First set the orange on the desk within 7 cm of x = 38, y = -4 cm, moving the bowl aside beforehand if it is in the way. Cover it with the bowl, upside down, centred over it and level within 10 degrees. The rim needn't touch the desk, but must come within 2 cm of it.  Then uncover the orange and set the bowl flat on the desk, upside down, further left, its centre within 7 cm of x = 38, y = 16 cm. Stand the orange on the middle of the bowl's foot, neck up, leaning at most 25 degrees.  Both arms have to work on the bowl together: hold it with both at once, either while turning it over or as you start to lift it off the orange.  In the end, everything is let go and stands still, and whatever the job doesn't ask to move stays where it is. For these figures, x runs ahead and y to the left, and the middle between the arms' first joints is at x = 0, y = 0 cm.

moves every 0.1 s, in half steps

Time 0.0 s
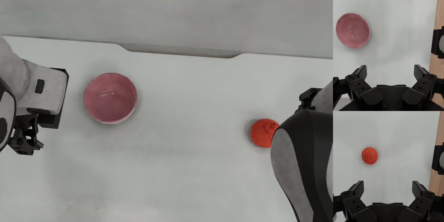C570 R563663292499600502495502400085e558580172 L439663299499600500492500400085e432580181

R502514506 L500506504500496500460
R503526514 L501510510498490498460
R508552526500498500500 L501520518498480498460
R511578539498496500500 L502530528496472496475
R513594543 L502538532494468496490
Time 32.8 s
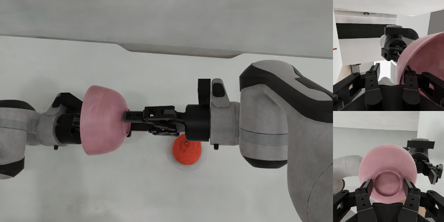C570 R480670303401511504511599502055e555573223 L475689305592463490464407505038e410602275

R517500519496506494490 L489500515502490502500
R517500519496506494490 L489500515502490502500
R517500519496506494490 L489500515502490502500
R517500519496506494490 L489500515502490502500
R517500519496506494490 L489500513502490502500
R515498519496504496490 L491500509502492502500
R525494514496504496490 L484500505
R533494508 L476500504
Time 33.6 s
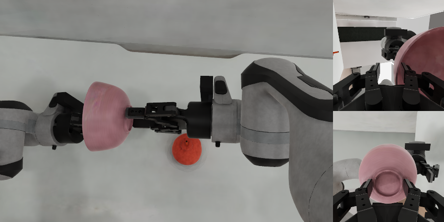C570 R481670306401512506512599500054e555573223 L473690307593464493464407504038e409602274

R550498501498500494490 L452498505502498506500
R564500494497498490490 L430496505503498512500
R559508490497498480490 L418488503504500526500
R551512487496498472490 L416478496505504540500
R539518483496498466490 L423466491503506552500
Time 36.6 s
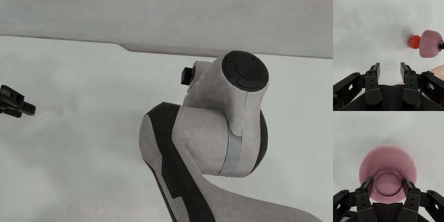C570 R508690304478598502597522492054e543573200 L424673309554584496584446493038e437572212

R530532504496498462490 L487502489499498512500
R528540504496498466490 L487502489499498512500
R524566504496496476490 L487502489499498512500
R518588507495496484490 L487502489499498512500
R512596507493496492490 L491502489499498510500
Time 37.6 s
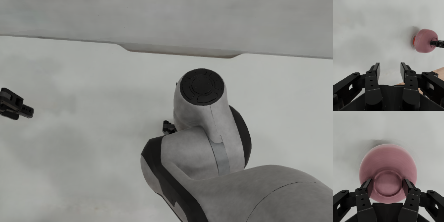C570 R515709305502600502600499492054e546573218 L423673308550587497586450494038e438572210

R496550498496496504490 L496502498
R496540498496498504490 L496502498
R498536498 L496502498
R498536496 L496500498
R500538496
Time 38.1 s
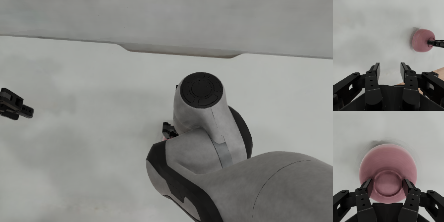C570 R514713305501600502600499491054e549574224 L423673308550587497586450494038e438572210

R500540496496496502490
R500538496496496502490
R500532496496496502490
R500528496496496504490
R500522498496496504490
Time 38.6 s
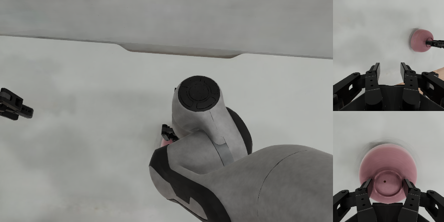C570 R514716305501600502600499492054e551574227 L422673308550587497586450494038e438572210

R502520498496496502490
R504520498496496502490
R504520498496496502490
R504520498496496502490
R504520498496496502490
R504520498496496502490
R502518498
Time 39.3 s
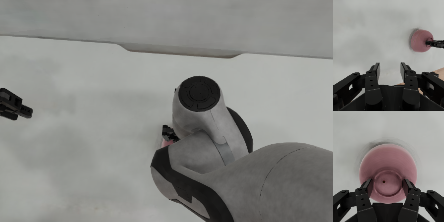C570 R514716305501600501600499493054e551574228 L422673308550587497587450494038e438572210

R500516500
R498510500
R496504502
R496498502
R498496504
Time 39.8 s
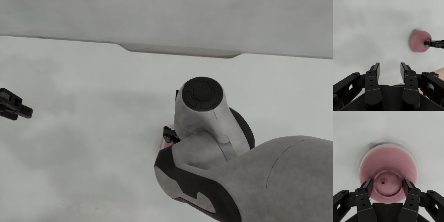C570 R514719304500600500600500493054e553575231 L422673308550587497587450494038e438572210

R498496504
R498496504
R498496504
R498496504
R498496504
R498496504
R498496504
R498482502
R498468502
R500430500
R504392496
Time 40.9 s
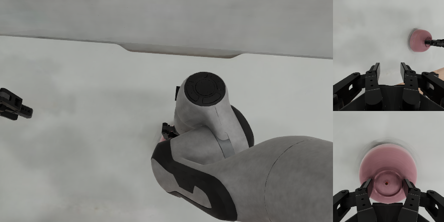C570 R513716305497600499600503492054e552575229 L422673308550587497587450494038e438572210

R496370494502496494490
R482360493505496492490
R451392491505496492490
R427428491504496496490
R419464489
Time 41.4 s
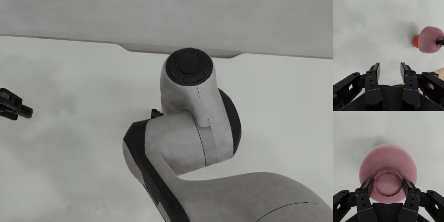C570 R507697308500600502600500493054e543573213 L422673308550587497587450494038e438572210

R409488490
R405502494
R398508499492500501490
R420510499490500503490
R418514503490500507490
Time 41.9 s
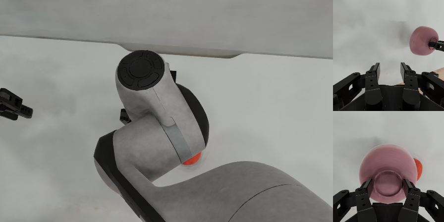C570 R491696308502600504600498493054e545574220 L422673308550587497586450494038e438572210

R416518505490498505490
R406522504490498505490
R396534499490498505490
R391546495488500507490
R397554493488500505490
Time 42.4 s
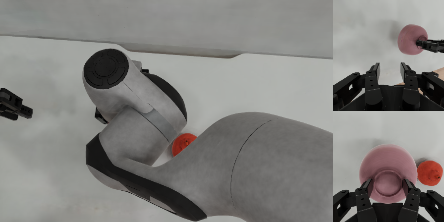C570 R476700310501600505600500493054e551578238 L422673308550587497586450494038e438572210

R413566494488500503490
R430568497490498501490
R444562498492498499490
R460542499494498498490
R474534500
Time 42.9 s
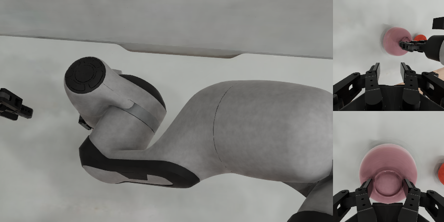C570 R466712310499600501600501493054e549586254 L422673308550587497586450494038e438572210

R484528501
R490526501
R490524499
R488520499
R486516499
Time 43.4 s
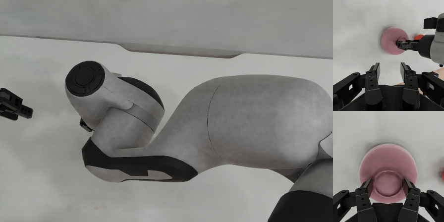C570 R465717310500600500600500493054e548589258 L422673308550587497586450494038e438572210

R486516499
R488516499
R488516499
R488510499
R488506499
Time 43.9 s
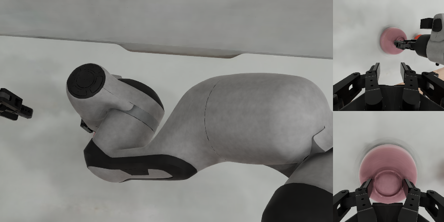C570 R465720310500600500600500493054e548590259 L422673308550587497586450494038e438572210

R488506499
R490506497
R490506497
R490506497
R490506497
R490504497
R490504497
R492504497
R494504496
R496504498
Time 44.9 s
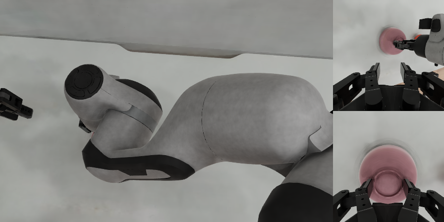C570 R464720310500600501600500493054e547590259 L422673308550587497586450494038e438572210

R498504498
R498504498
R498504498
R498504498
R498504498
R498504496
R500504496
R500504496
R500502496
R500502496498500500531
R500502496498500500531
R500502496498500500531
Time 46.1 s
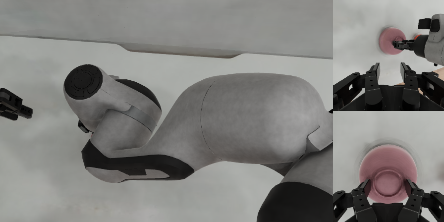C570 R464720310500600500600500493062e547591259 L422673308550587497586450494038e438572210

R500502498500500500523
R500496502500500500511
R500492506
R502490506
R502490504
R502490504
R502490504
R502490504
R502490504
R504482504
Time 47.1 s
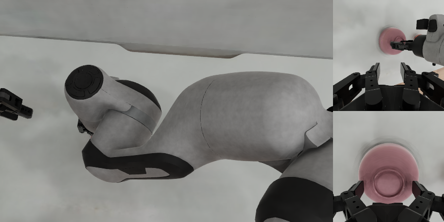C570 R463721310500600499600500493085e547591260 L422673308550587497586450494038e438572210

R506474502
R526464498
R550454493
R579456489
R607460481
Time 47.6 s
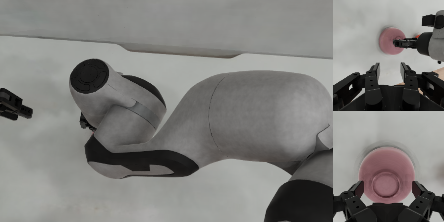C570 R467718312498600499600502493085e549590259 L422673308550587497586450494038e438572210

R619470474
R622478468
R622482464
R624486464
R596486468
